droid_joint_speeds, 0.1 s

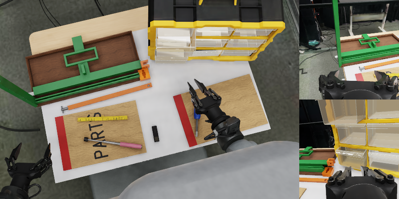R joints 77 -65 -158 104 21 9 3, 363 -212 122, 90 20 -39, 18 -98 -7, 26. L joints 115 -64 -51 -115 -21 11 20, 286 322 169, 78 -24 -58, -27 -96 3, 89. Camera 120 1 1197, 20 -5 -98, -25 -97 0

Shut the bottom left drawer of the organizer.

[0.43, -0.53, 0.11, -0.76, -0.42, 0.71, -0.45, 0.71, 0.00, 0.00, 0.00, 0.00, 0.00, 0.00, 0.00, 0.00]
